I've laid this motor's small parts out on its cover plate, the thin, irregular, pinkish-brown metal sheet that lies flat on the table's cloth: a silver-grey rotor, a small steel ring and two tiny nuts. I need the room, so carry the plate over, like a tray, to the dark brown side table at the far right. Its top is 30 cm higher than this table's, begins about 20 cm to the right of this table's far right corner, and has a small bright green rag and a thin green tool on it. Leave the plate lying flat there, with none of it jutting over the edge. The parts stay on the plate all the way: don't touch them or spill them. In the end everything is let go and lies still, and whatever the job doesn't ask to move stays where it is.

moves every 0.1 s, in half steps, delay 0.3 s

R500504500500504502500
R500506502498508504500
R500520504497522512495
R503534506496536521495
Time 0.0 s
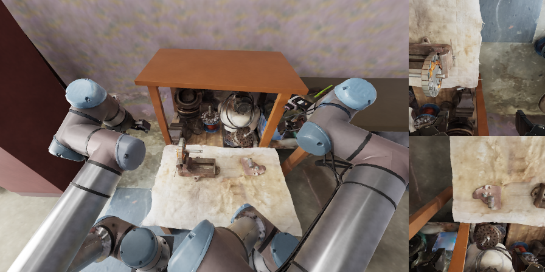C545 R585618373502587549400501503087 L423619378500587549400499501088

R503560512494564535487
R506580515491586547487
R506602519489612562479
R509620523486632572481
R509632525484646576475
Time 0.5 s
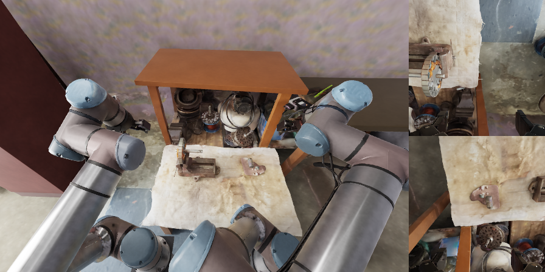C545 R585623374502588547403491522082 L423619378500587549400499501088

R509640527483656578479
R507644527481662579474
R507648527478668577479
R507652527476674577475
R507656529474680575479
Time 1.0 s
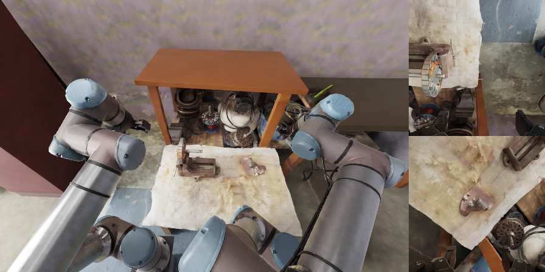C545 R587641378499592540449465579058 L423619378500587549400499501088

R507660529472684574475
R507664529470690572480
R510668531468696570477
R510672531463700569482
R510674531461706567484
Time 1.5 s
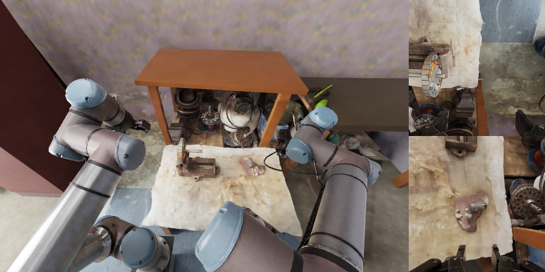C545 R588660381494595532532471590033 L423619378500587549400499501088

R510678531459710563488
R508682531456712559492
R508684533454712557495
R504684532455698551500
R502686532457686547500
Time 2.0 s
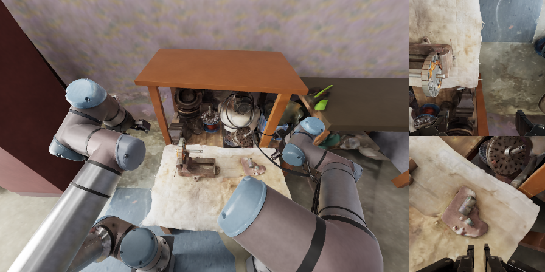C545 R589680385490597524592500539013 L423619378500587549400499501088

R497676528464656538500
R495664525469628530500
R492638519478590521500
R491606513485556512500
R493572509493530507500
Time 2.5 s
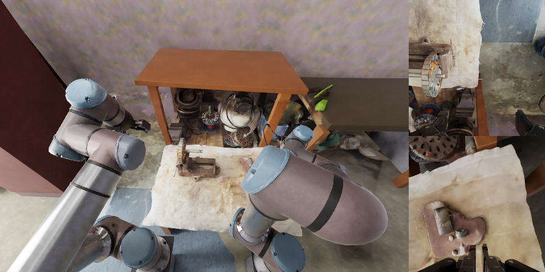C545 R590703390485598516588520458010 L423619378500587549400499501088

R494548505496514502500
R496528502498506502500
R496516500
R498508500
R498504500
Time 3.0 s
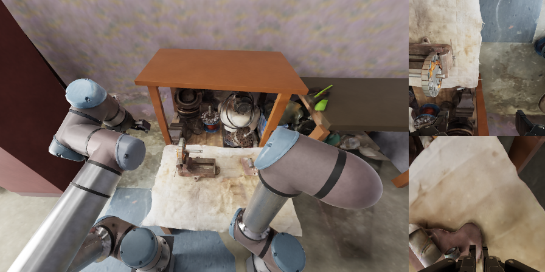C545 R589716391484598514575522437010 L423619378500587549400499501088

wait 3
R500504500
R500504502
R502506502
R502506502
R504506502
R504506502
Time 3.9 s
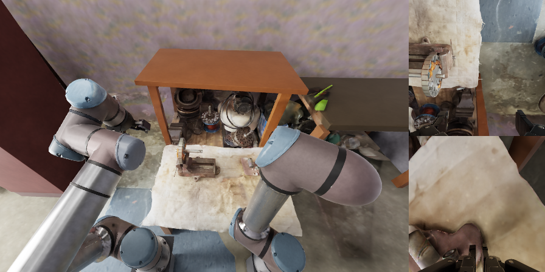C545 R589717391483598514575522437010 L423619378500587549400499501088

R504506502
R506506501
R506506501
R506506501
R506506503
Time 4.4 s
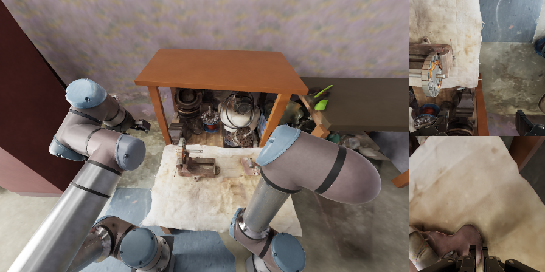C545 R589718392483598514575522437010 L423619378500587549400499501088

R506506503
R506506503
R508504503
R508504503
R508504503
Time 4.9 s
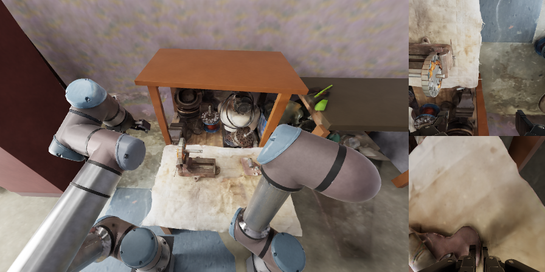C545 R590719392483598514575522437010 L423619378500587549400499501088

R506502503
R506504503
R504504504
R504504502
R504504502
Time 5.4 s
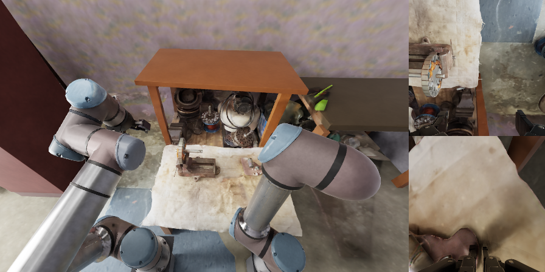C545 R590720392483598514575522437010 L423619378500587549400499501088

R502504502
R502506502
R502506500
R502506500
R502506500
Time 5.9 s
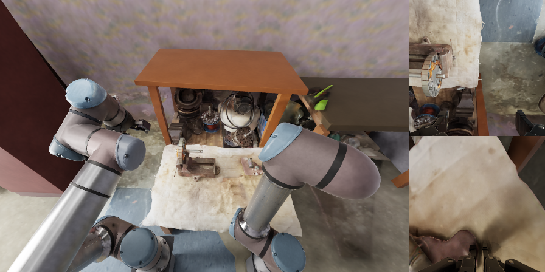C545 R591721392483598514575522437010 L423619378500587549400499501088

R500506498
R500500500
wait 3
R500498500
R498496500
R498496498
R498496500
R498496500
R500496500
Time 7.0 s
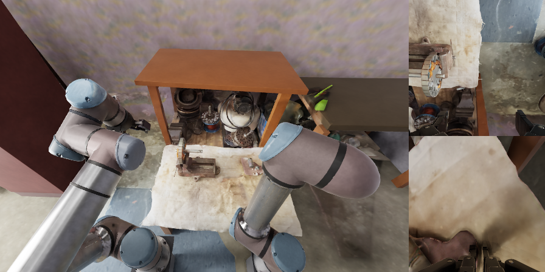C545 R591721393483598514575522437010 L423619378500587549400499501088

R500496500
R502496500
R502496500
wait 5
R500500502
hold
R497502506500498500500
R495502509
R492502517500490500500
R490504521500484500500
R491502527500476500500
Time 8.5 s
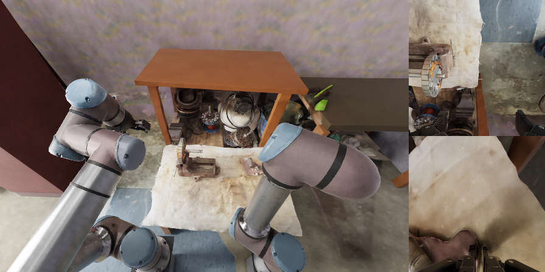C545 R591720393483598514575522437010 L423620378500587549400499501088

R492502533500470500500
R490502535500466500500
R490504537500464500500
R488504540498462500500
R486504540498462500500
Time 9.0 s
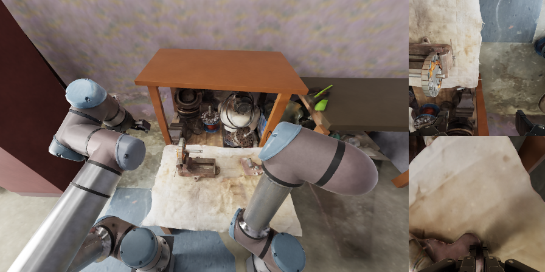C545 R590720397482598512581522445010 L423620378500587549400499501088

R484504538498460500500
R484502538500460500500
R482502536500460500500
R482502536500462500500
R480502536500462500500
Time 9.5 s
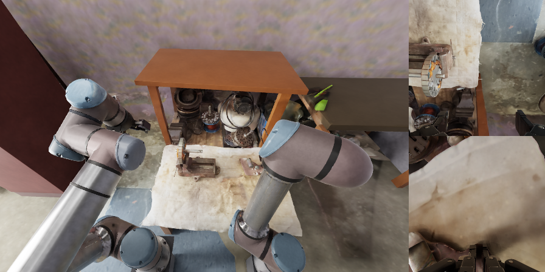C545 R588720403480598508590521462010 L423620378500587549400499501088

R480504534498462500500
R478504535498460500500
R476504533498460500500
R473504531500460502500
R473502531500462502500
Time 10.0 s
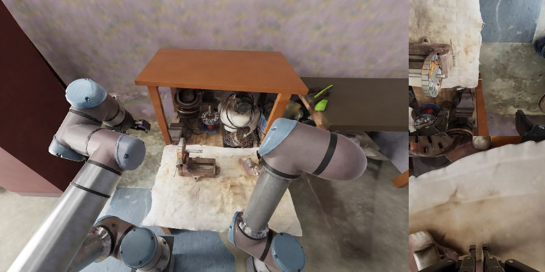C545 R586720408479598504596521481010 L423620378500587549400499501088

R475502527500466502500
R477502525500468500500
R480502518500476500500
R485504514498482500500
R489504507498488500500
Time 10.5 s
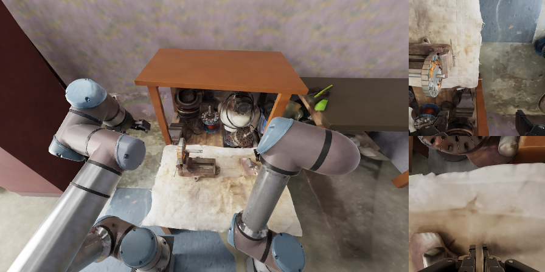C545 R582720413478598500598522500010 L423620378500587549400499501088

R492504503498494500500
R496504500
R496502500
hold
hold
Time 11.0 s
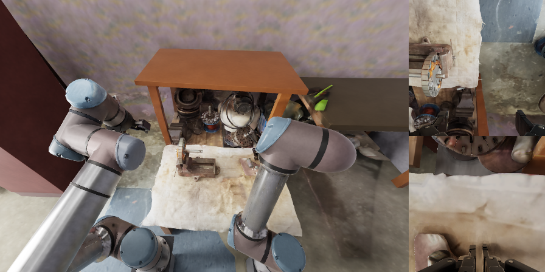C545 R581720415478598498597522507010 L423620378500587549400499501088

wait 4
R504498500
R508496497500504500500
R521490492500512500500
R533486486500520500500
R549482468502530500500
R561482455502536500500
R568486440502540500500
R568488428502540500500
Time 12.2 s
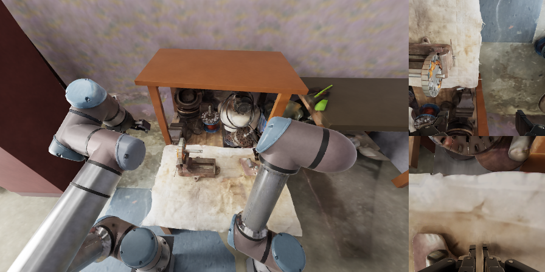C545 R583720414478598499598522502010 L423620378500587549400499501088

R551496420500538500500
R535500414500534500500
R520506423500528500500
R507512435500522500500
R503512453500514500500
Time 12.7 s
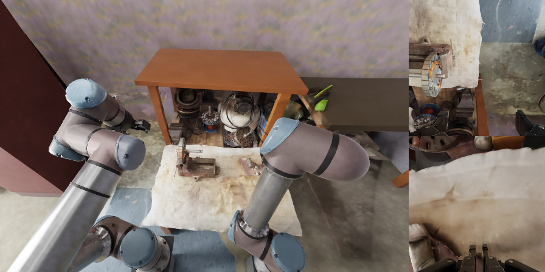C545 R592718404479598503596522483010 L423619378500587549400499501088

R501510472500510500500
R500506484
R501502492
R500500496
hold
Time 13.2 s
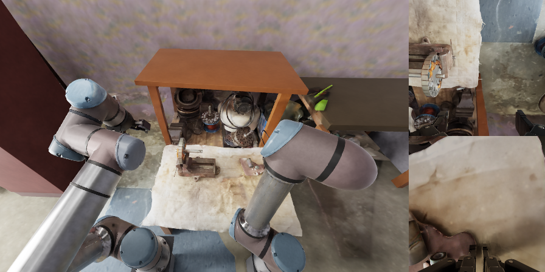C545 R593720396479598505594522474010 L423619378500587549400499501088

hold
hold
hold
hold
hold
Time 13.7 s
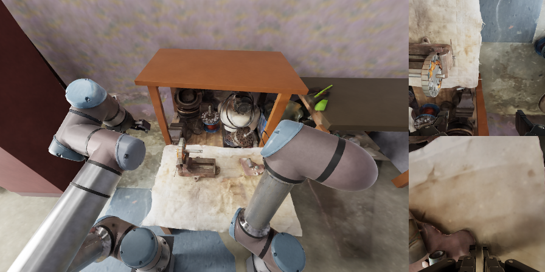C545 R593720396479598506594521473010 L423619378500587549400499501088

R500502500
hold
R500504500
R500504500
R500506500
R500506500
R500506498
R500506498
R500506498
R500506498
R500504500
hold
R500502500
R500500500
hold
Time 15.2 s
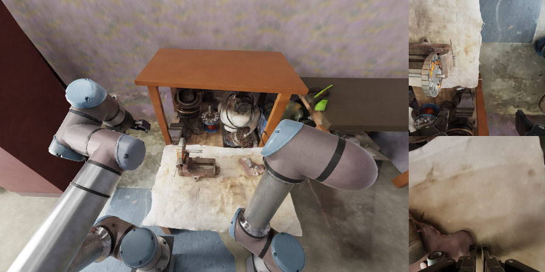C545 R593721396479598506594522473010 L423619378500587549400499501088

R500498500
R500496498
R500494498
R500492498
R500490498
R500490500
R498492504
R491496507
R487498510
R489498509
R491498509
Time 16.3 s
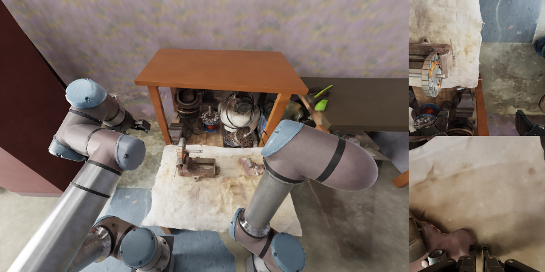C545 R593721395479598505594522473010 L423619378500587549400499501088

R495500507
R498498504
R498498504
R500498504
R500498504
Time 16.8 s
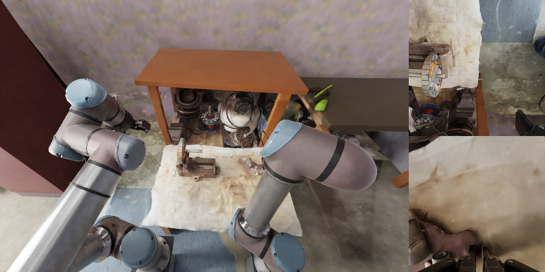C545 R591721396479598505594522473010 L423619378500587549400499501087

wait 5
R498500498
R496500498
R492500503500498500500
R489500505500496500500
R487500512500490500500
R486500516500484500500
R486500522500480500500
R487500524500476500500
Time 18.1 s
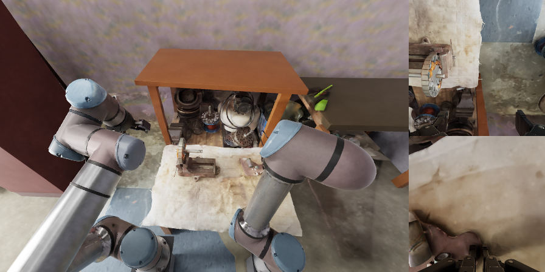C545 R590721397479598505594522474010 L423619378500587549400499501087

R489502525500474500500
R489502525500472500500
R487502528500472500500
R487500526500470500500
R487500526500470500500
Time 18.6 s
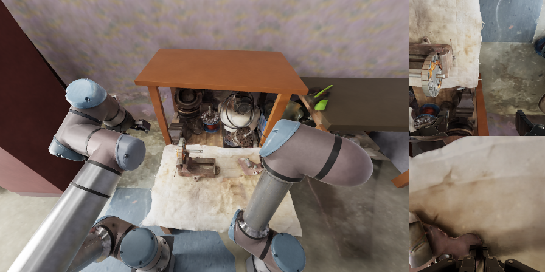C545 R588721400479598503596522485010 L423619378500587549400499501087

R485500526500470500500
R485500526500470500500
R485500526500472500500
R483500524500472500500
R484500522500474500500
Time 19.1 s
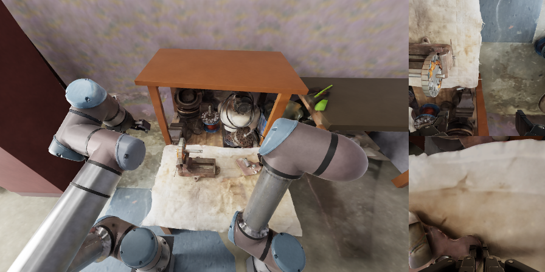C545 R586721404478598500598522500010 L423619378500587549400499501087

R486502518500478500500
R489502513500482500500
R493502509500488500500
R496500504498492500500
hold
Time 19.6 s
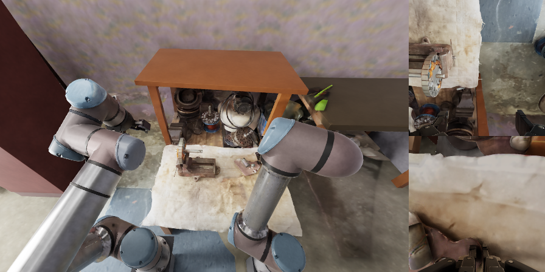C545 R584721408478598497597522513010 L423619378500587549400499501087

hold
hold
hold
hold
hold
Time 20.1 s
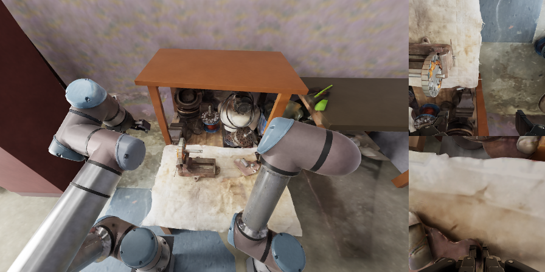C545 R584721408478598496596522516010 L423619378500587549400499501087

hold
R502500498502502500500
R504500498502504500500
R505500489502510500500
R506500481500514500500
R502498480500514500500
R496498482500514500500
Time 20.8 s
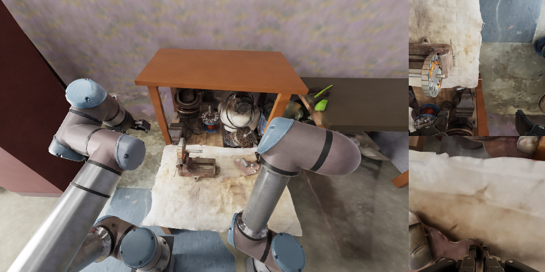C545 R584721408479598496596522516010 L423619378500587549400499501087

R489498493500504500500
R482498504500494500500
R477498515500482500500
R472498523500474500500
R471500527500468500500
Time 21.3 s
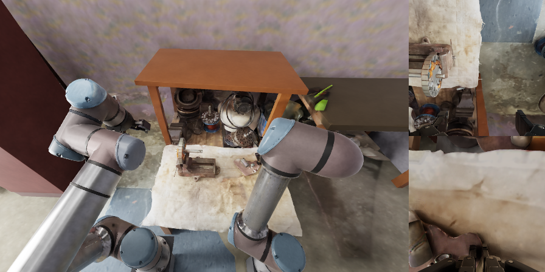C545 R584721406478598497597522510010 L423619378500587549400499501087

R469500530500466500500
R467500530500466500500
R465500530500464500500
R463500528500464500500
R463500526500464500500
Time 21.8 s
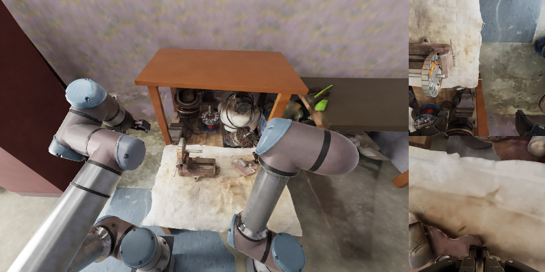C545 R579721410479598494595522524010 L423619378500587549400499501087

R461500525500464500500
R460500523500464500500
R460500521500466500500
R460500521500466500500
R458500519500466500500
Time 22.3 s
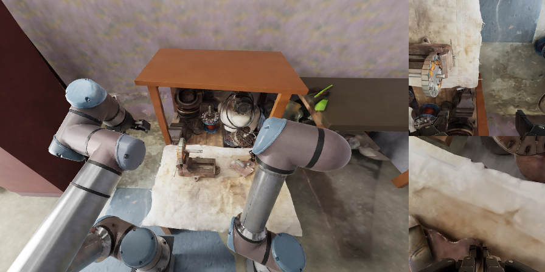C545 R574721413480598491589522541010 L423619378500587549400499501087

R458500517500466500500
R457500515500464500500
R457500513500464500500
R457500511500466500500
R457500509500466500500
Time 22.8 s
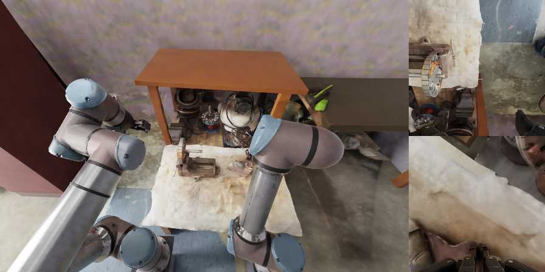C545 R568721416482598488580522556010 L423619378500587549400499501087

R462500506500472500500
R470500505500478500500
R480500502500486500500
R488500501500492500500
R494500501
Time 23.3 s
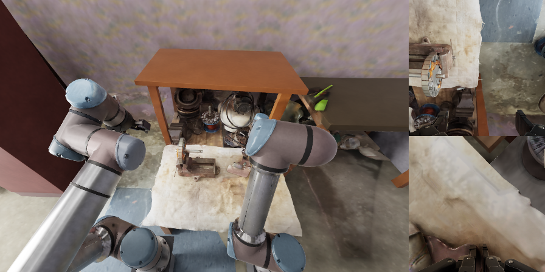C545 R562721418485598485570521568010 L423619378500587549400499501087

hold
hold
hold
hold
hold
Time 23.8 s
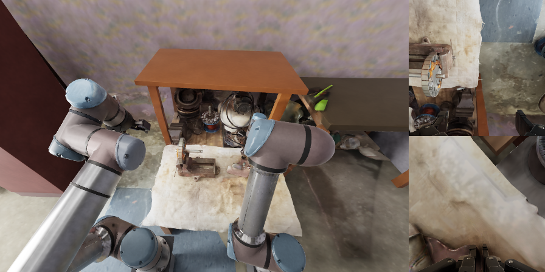C545 R560721418485598484567521571010 L423619378500587549400499501087

R502500500
R504500500
R511500495500498500500
R519500490
R524500485500496500500
R526500479
R516498480500496500500
R508498483
R498498486500494500500
R491498491500492500500
R487498493500488500500
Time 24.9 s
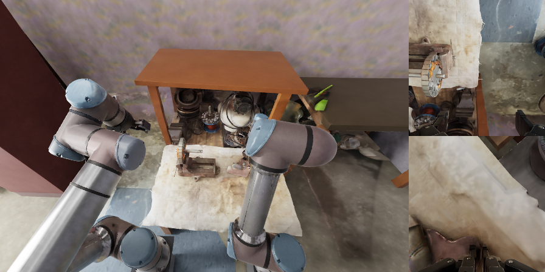C545 R563721416485598484566522572010 L423619378500587549400499501087

R483498494500488500500
R481498494500486500500
R481498494500486500500
R479498494500486500500
R479498494500486500500
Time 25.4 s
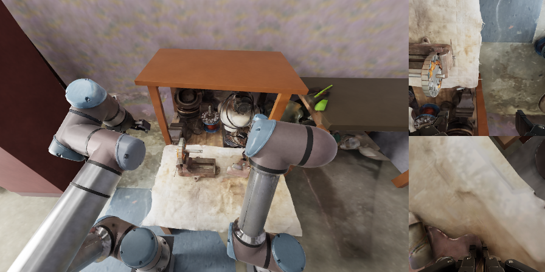C545 R562721415486598483562522575010 L423619378500587549400499501087

R479498494500486500500
R479498494500486500500
R481498494500486500500
R481498492500486500500
R481498492500486500500
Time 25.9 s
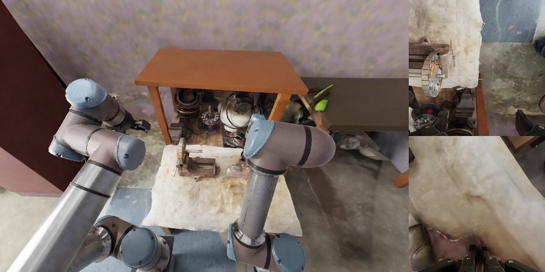C545 R559721414488598482556522580010 L423619378500587549400499501087

R481498492500486500500
R481498492500486500500
R481498492500486500500
R481498490500486500500
R481498490500486500500
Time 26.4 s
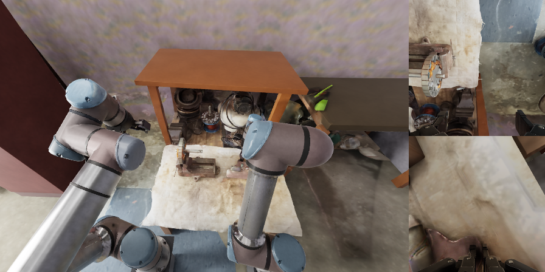C545 R556721413489598481550522584010 L423619378500587549400499501087

R481498490500486500500
R481498490500488500500
R481498490500488500500
R483498490500488500500
R483498488500486500500
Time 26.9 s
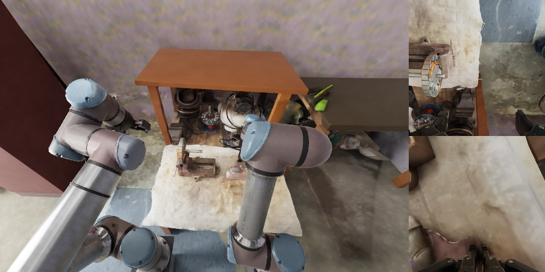C545 R553721412490598480544522587010 L423619378500587549400499501087

R483498488500486500500
R483498488500486500500
R483498488500486500500
R483498488500486500500
R483498488500486500500
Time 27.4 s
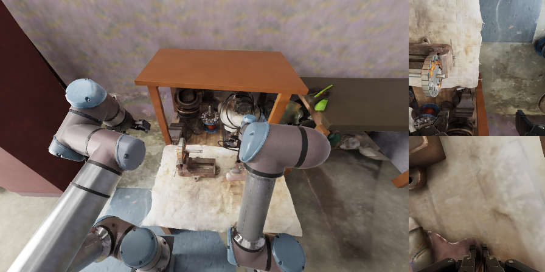C545 R551721411492598480538522590010 L423619378500587549400499501087

R483498488500486500500
R483498488500486500500
R483498488500486500500
R482498486500486500500
R484498486502488500500
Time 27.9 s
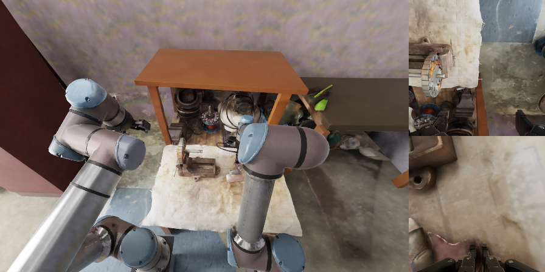C545 R548721409493598479531522592010 L423619378500587549400499501087

R484498486502488500500
R484498486502488500500
R485498488500486500500
R485498488500486500500
R484498486500486500500
